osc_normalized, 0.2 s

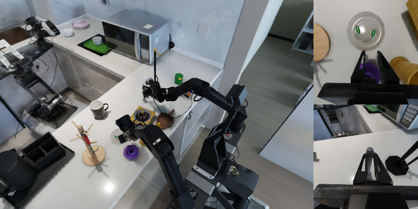R 594 -110 137, 94 -24 -25, -25 -97 0, 14. L 462 222 67, 54 -17 -83, -34 -94 -3, 27. Camera -49 611 996, 41 -55 -73, -80 -60 1

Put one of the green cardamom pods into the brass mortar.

[0.000, 0.000, 0.000, 0.000, 0.000, 0.000, 1.00, 0.067, -0.043, -0.011, 0.030, 0.069, -0.071, 0.46]
